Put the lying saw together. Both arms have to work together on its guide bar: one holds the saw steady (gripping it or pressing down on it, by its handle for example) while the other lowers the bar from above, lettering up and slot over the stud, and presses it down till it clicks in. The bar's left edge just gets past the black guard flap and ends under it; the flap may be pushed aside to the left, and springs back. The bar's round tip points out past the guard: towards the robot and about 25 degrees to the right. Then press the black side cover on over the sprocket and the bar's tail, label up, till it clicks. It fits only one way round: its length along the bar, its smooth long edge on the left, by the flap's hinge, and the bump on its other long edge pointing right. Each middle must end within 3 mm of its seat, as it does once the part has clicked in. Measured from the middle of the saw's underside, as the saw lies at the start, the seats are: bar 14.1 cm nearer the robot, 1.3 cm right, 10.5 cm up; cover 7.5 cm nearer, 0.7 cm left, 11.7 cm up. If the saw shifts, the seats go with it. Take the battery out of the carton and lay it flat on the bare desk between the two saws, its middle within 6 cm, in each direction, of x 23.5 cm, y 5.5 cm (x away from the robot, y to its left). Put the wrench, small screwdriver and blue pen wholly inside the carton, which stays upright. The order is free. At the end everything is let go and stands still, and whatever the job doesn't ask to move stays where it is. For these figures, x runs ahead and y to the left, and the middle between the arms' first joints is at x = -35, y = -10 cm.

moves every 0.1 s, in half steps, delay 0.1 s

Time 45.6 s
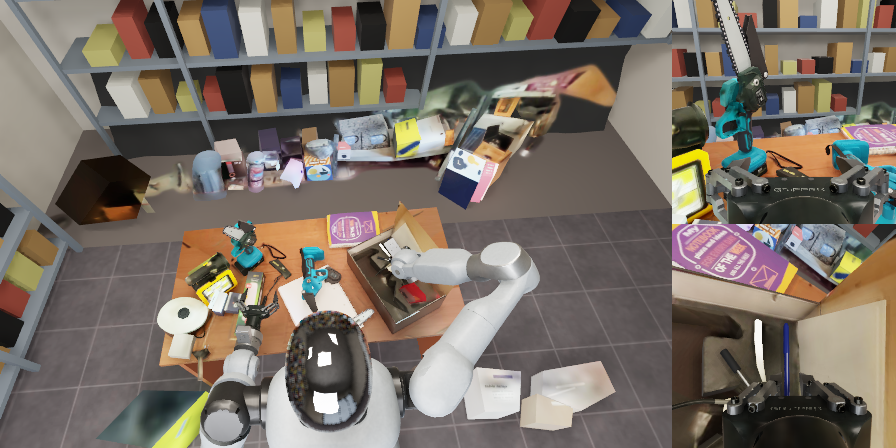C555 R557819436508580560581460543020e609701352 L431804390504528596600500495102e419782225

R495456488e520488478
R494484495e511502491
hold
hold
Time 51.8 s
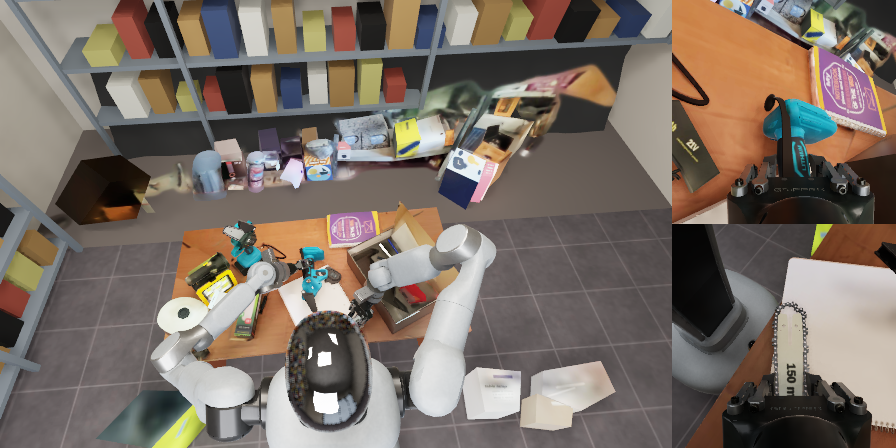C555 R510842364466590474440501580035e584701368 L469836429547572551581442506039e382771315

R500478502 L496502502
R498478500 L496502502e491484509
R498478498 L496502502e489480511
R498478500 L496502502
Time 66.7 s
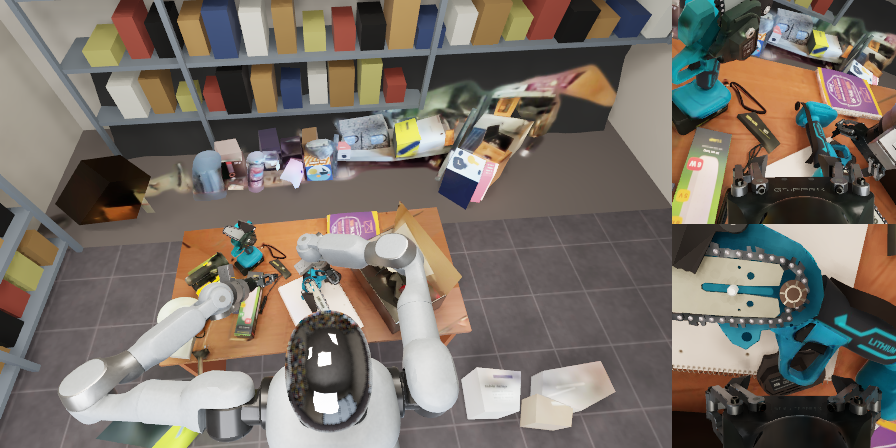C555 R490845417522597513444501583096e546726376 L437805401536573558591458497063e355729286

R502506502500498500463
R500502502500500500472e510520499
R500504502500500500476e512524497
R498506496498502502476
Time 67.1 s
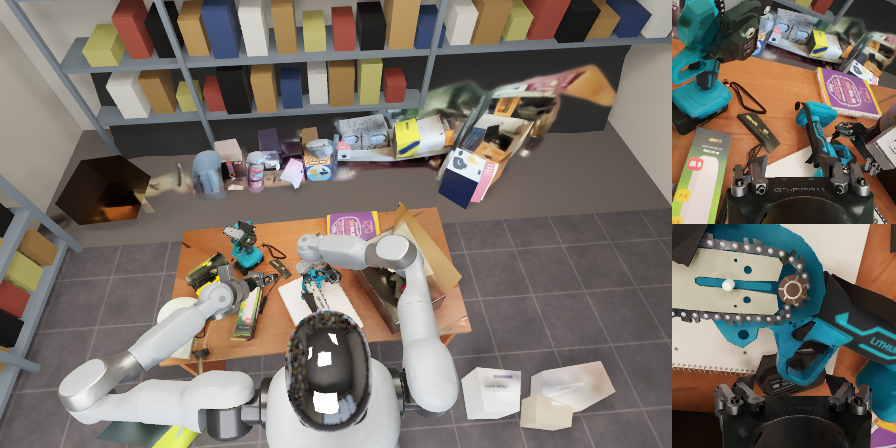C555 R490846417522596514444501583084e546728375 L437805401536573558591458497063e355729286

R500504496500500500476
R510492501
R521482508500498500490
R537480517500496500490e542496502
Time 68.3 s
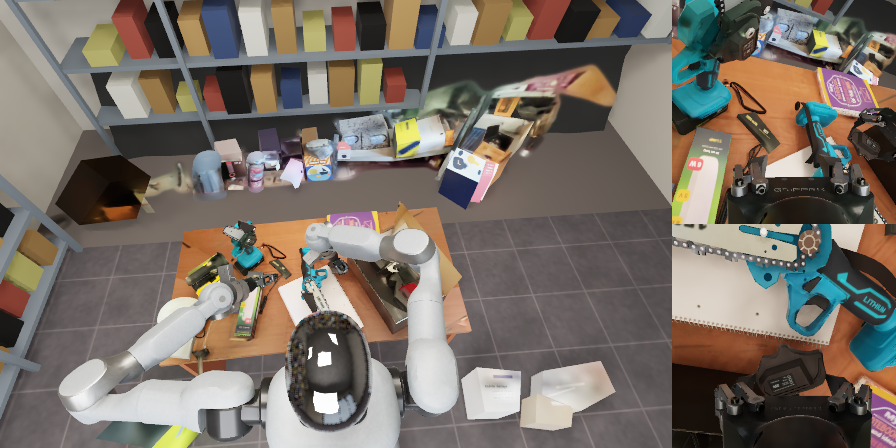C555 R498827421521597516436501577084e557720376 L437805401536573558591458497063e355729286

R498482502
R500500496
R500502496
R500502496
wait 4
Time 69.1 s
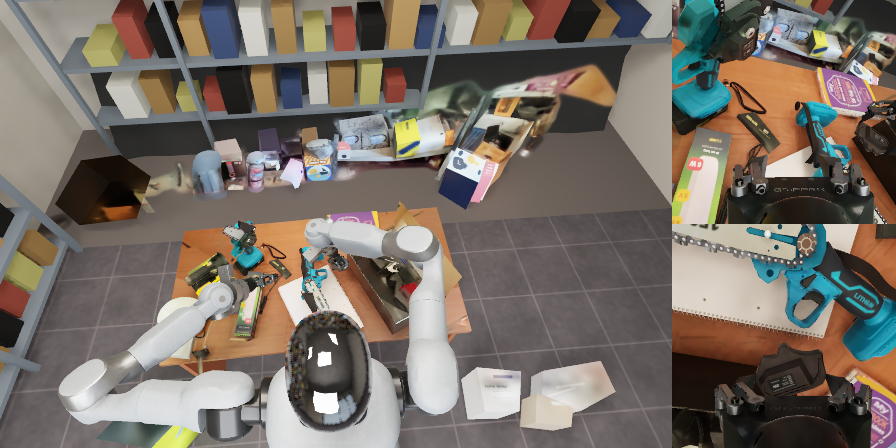C555 R498826421521597516436501576084e558717376 L437805401536573558591458497063e355729286

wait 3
R493494489496486500490
R486488481492472501490
R488484477490464501490
R496484478490464501490
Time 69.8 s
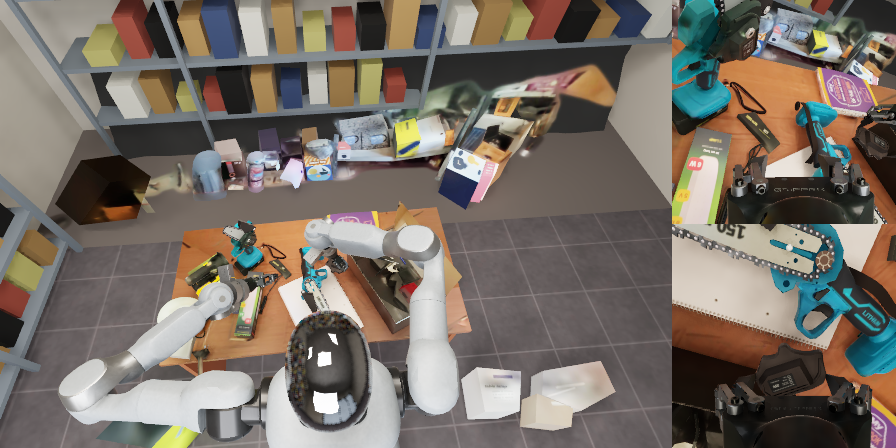C555 R496825417518598513424505564084e560715376 L437805401536573558591458497063e355729286

R502484476492464501490
R504484476492462501490
R504484478492462503490
R506486480493464505490
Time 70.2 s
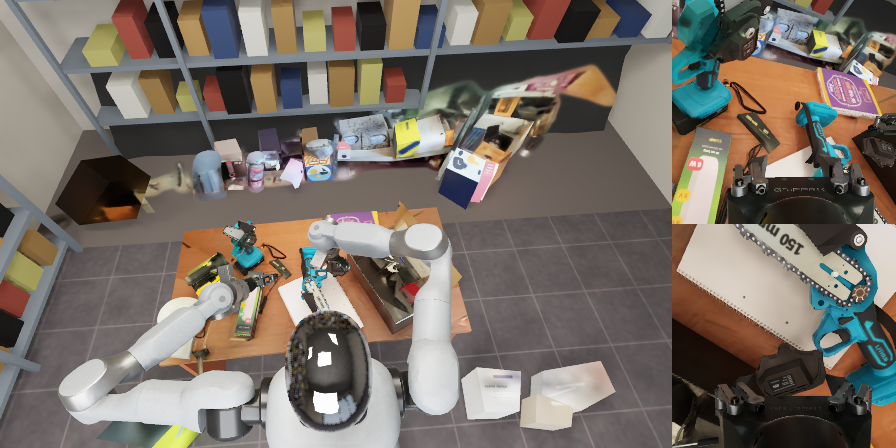C555 R498822411512599510408507538084e565711375 L437805401536573558591458497063e355729286

R508486483493464505490
R506486480493462505490
R501486484495462506490
R503486486497462506490
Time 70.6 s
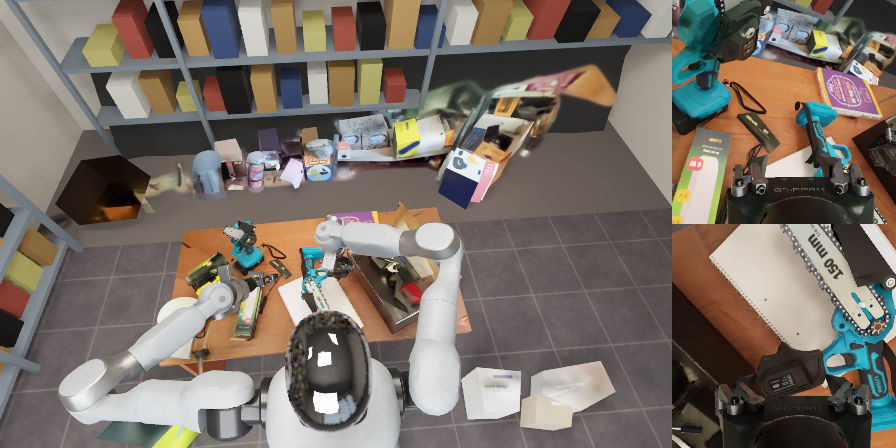C555 R499819407506599508401505515084e571709373 L437805401536573558591458497063e355729286

R501486486497464508490
R501486488497464508490
R499486490497462508490
R497486490499462508490e531502491
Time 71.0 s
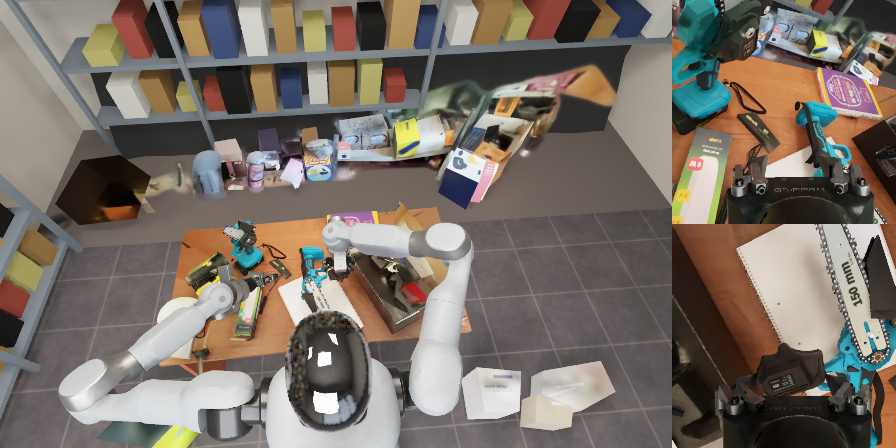C555 R501817404498600507401499483084e578707371 L437805401536573558591458497063e355729286

R495486492499464510490e531504491
R491488487499464510490
R493490489501464508490
R491488491501464510490
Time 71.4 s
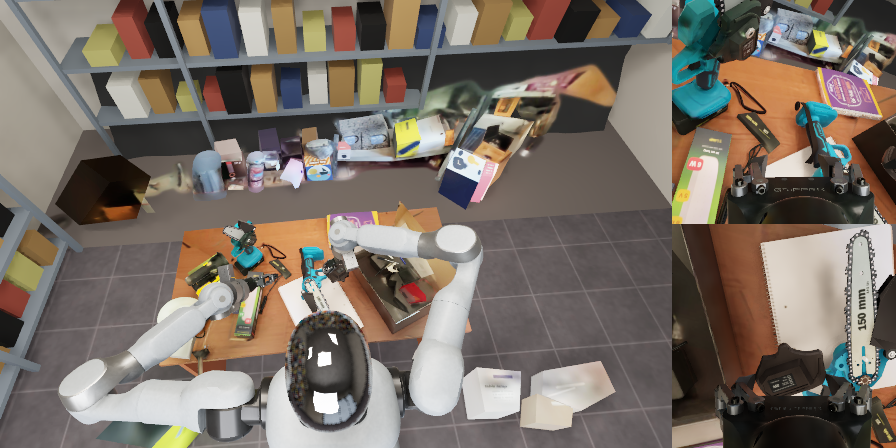C555 R500815403491599505408494461084e582707370 L437805401536573558591458497063e355729286

R489488491501464510490
R489490491501464510490e489438493
R485490489501462508490e462396495
R498484500508462503490
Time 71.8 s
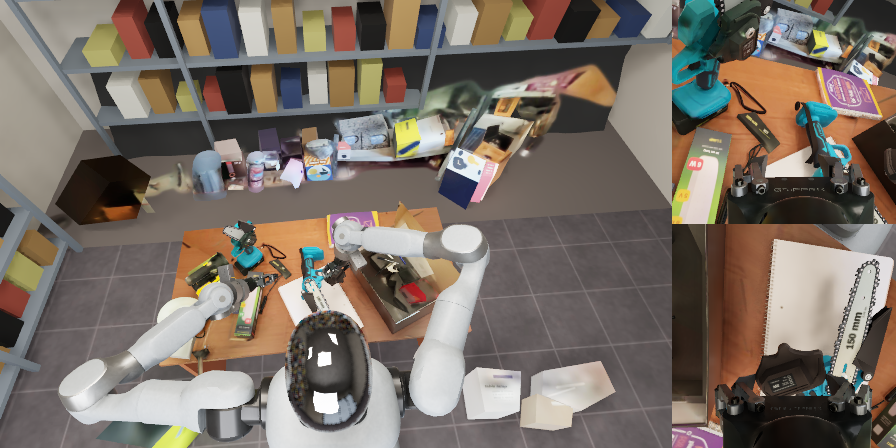C555 R498813401482598502425488435084e582700368 L437805401536573558591458497063e355729286

R494488499508464505490
R489492493503464506490e482460494
R485490493503462506490e480468496
R484488499505462507490
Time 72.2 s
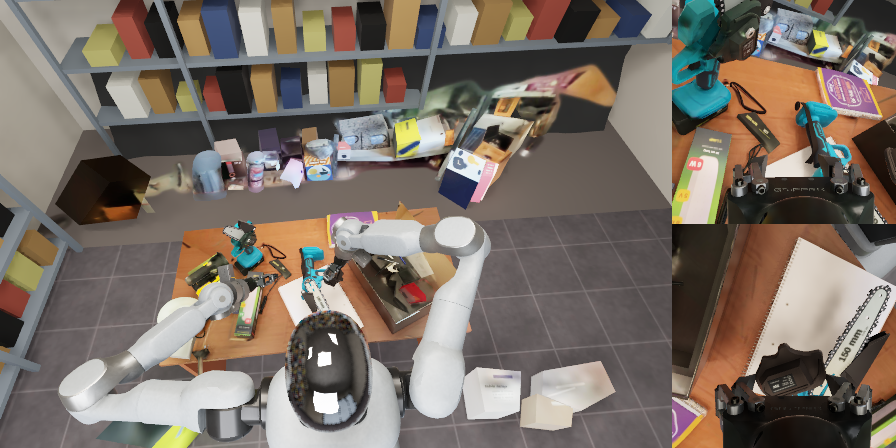C555 R496812400477597499447487416084e577690367 L437805401536573558591458497063e355729286

R480490500505464507490
R474490498505464507490e466472499
R466492497506464505490e446460499
R470492499508462501490
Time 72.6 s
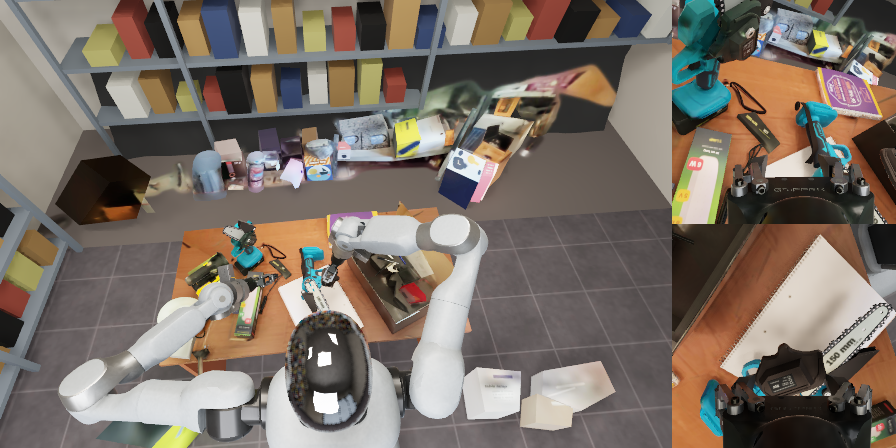C555 R491811399474596496468487406084e573687367 L437805401536573558591458497063e355729286

R464494501506462501490
R460496498504462500490
R458498500502466498490e435488506
R464500501500474498490e441492505
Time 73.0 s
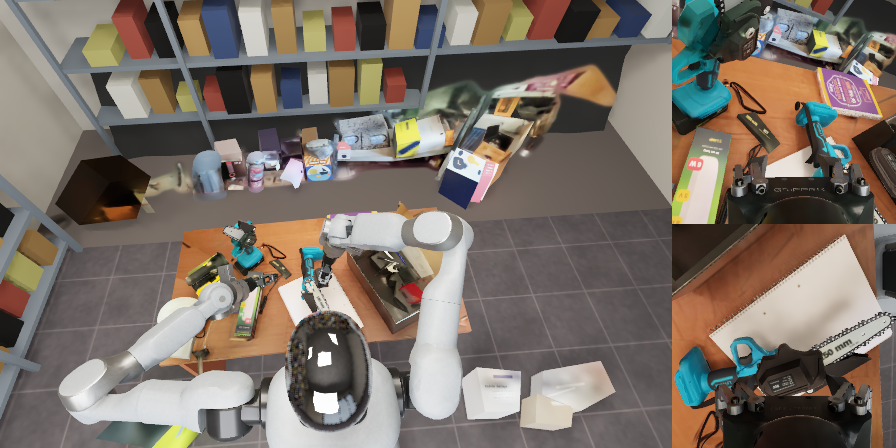C555 R484810398475596491494489401084e563684368 L437805401536573558591458497063e355729286

R469500505502478498490
R479498506502486498490
R484502503502490498490
R486506501502490498490e491516507
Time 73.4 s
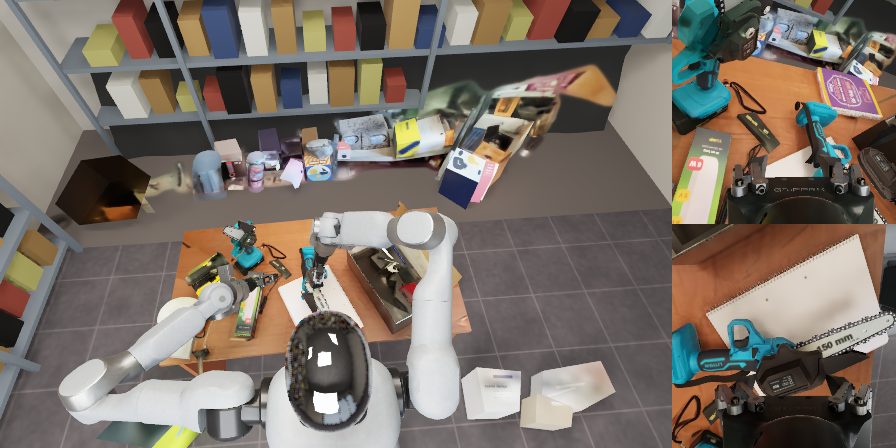C555 R479810399479597489506490401084e555685369 L437805401536573558591458497063e355729286

R484506501500490500490e493522509
R480506498498490500490
R482504502500490500490
R484504501500490500490
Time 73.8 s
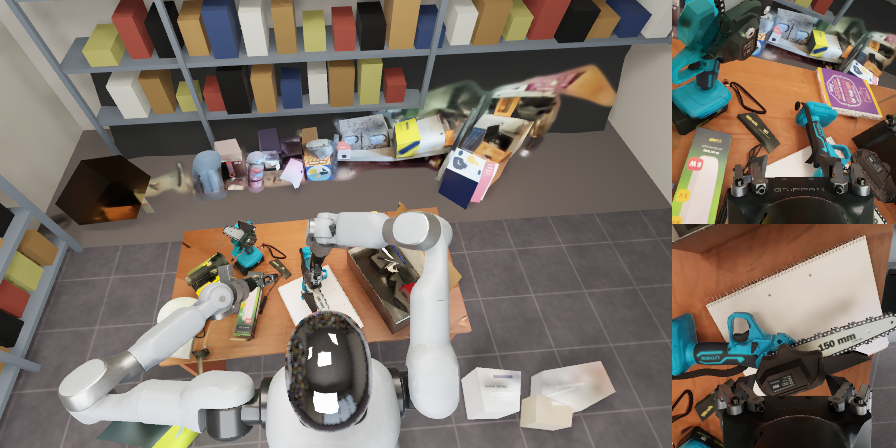C555 R476812399480597487513489401084e553687370 L437805401536573558591458497063e355729286

R494502503e501514506
R496500504e506512505
R496498502
R498498502
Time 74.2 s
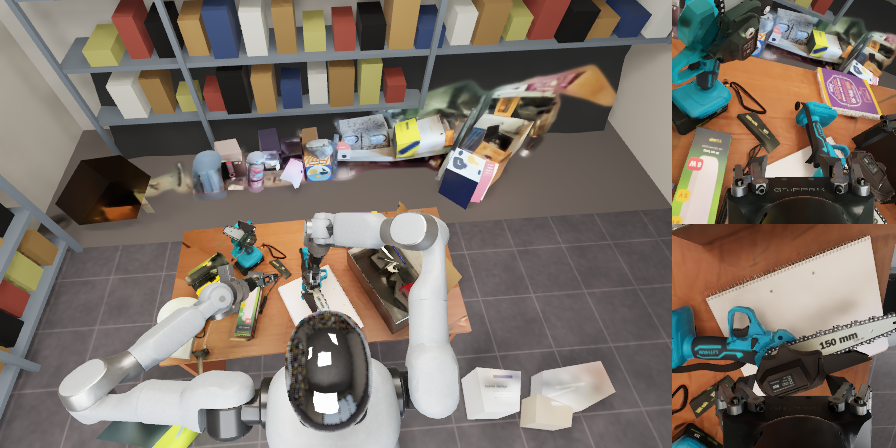C555 R476812399480597486515489402084e553688371 L437805401536573558591458497063e355729286

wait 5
R500508502
R502514502
R502520500
R504520502
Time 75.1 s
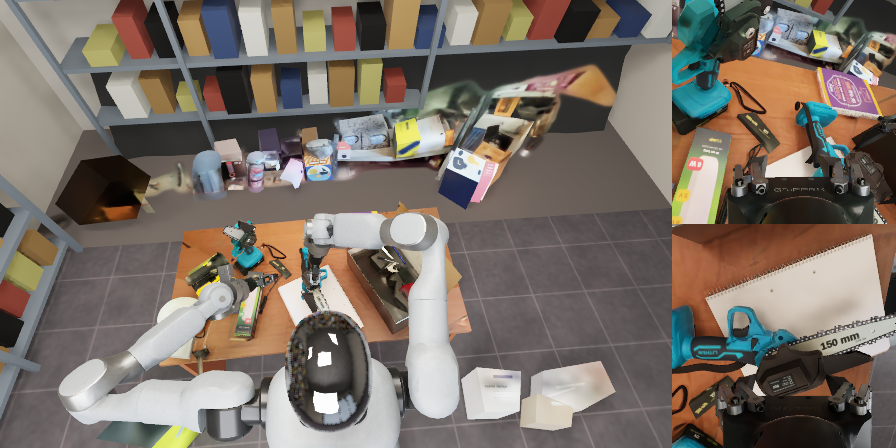C555 R476815399480597486515489402084e553691372 L437805401536573558591458497063e355729286

R502520500e511526507
R502518500e513528507
R498516496
R500516500
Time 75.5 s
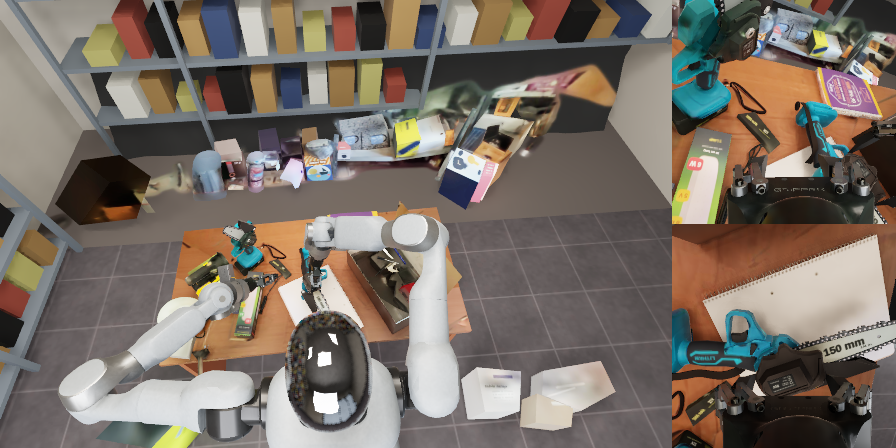C555 R477818398480597486515489402084e554694373 L437805401536573558591458497063e355729286

R500510500
R500510500
R500512500
R500512500e508518505
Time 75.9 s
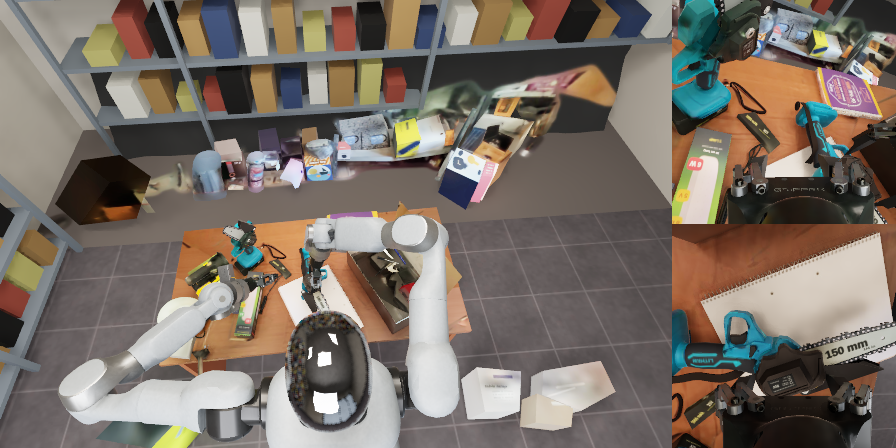C555 R477820399480597487515489402084e554696373 L437805401536573558591458497063e355729286

R500514498e508520505
R500516496
R500516496
R500508498
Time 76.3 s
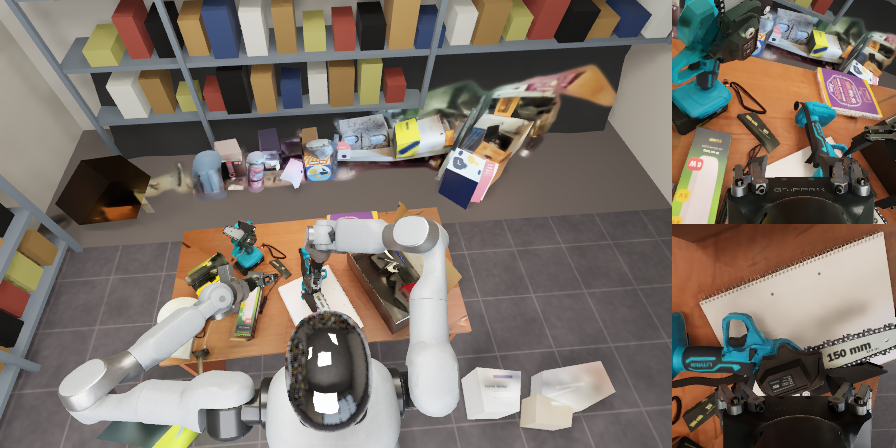C555 R477821399480597487515489402084e555698374 L437805401536573558591458497063e355729286

R500508498
R500508498
R500508498
R500508498
R500508498
R500508498
R500508498
R500504498500500500514
R500498500500500500514
R500498500500500500512
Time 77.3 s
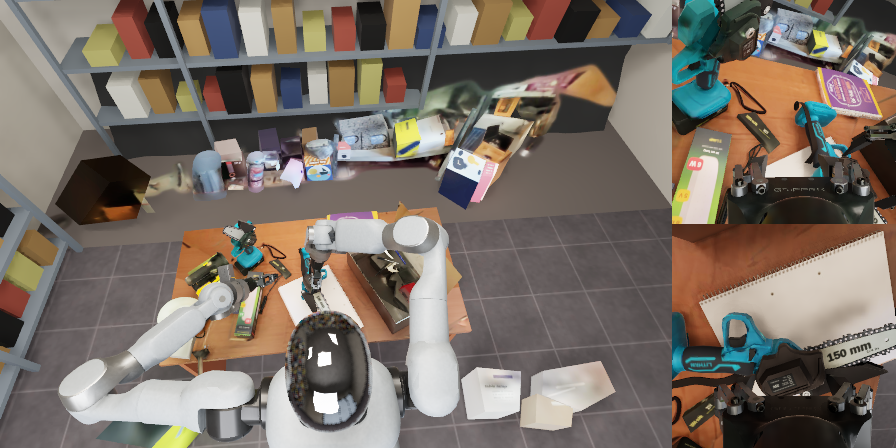C555 R477821399480597487515489402093e555698374 L437805401536573558591458497063e355729286

hold
R500500500
hold
R498474502
R495448506
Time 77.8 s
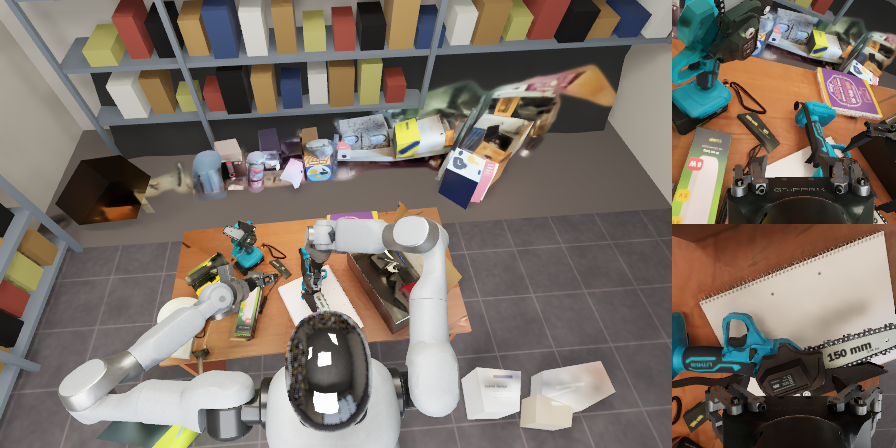C555 R477818399480597486515489402097e556695373 L437805401536573558591458497063e355729286

R493414511
R493398511
R495432510
R498476504
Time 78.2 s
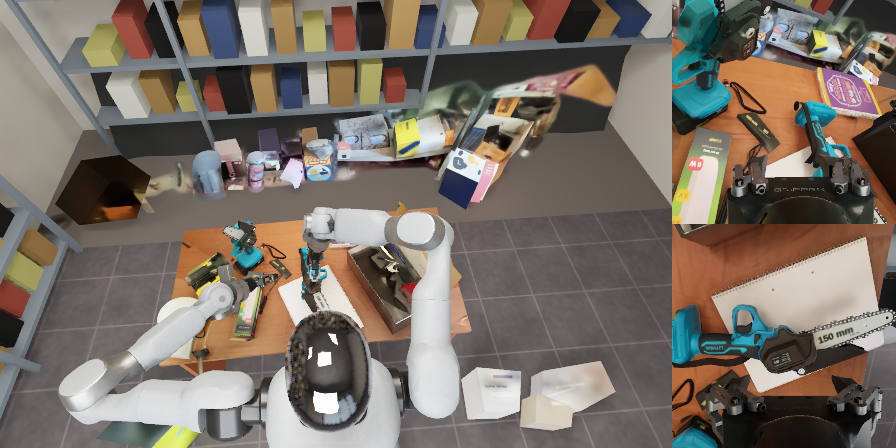C555 R475804401479597487515490402097e556689371 L437805401536573558591458497063e355729286

R502502496
R502502496
R502502498
R502502498
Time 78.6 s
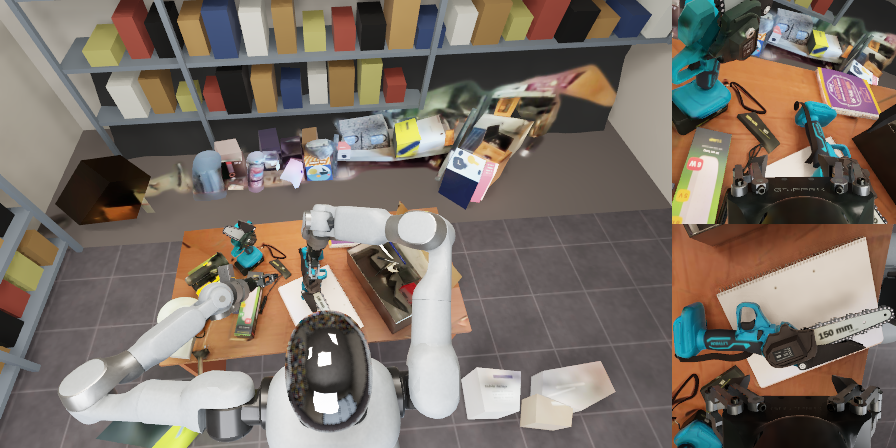C555 R475804401480597487515490402097e556687370 L437805401536573558591458497063e355729286

hold
hold
hold
hold
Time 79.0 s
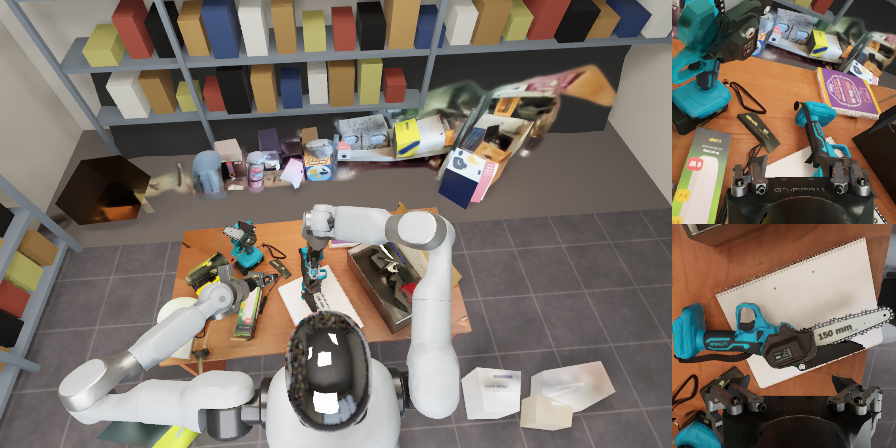C555 R476804401480597487515490402097e556687370 L437805401536573558591458497063e355729286

hold
hold
hold
hold
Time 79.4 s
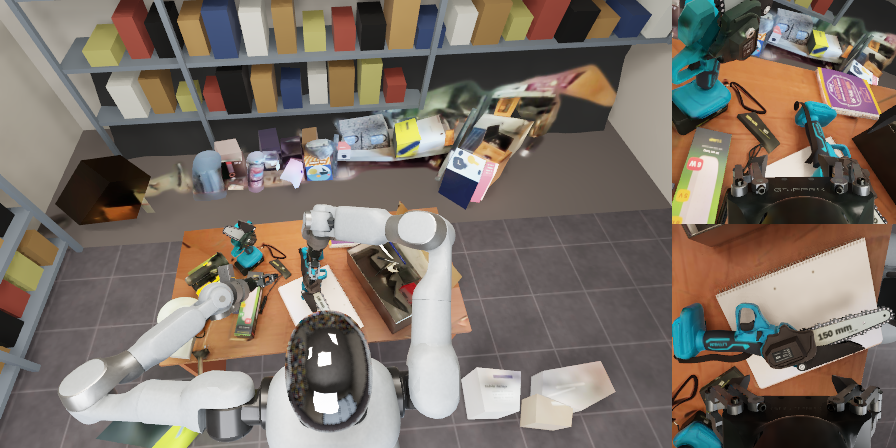C555 R476804401480597487515490402097e556687370 L437805401536573558591458497063e355729286

done
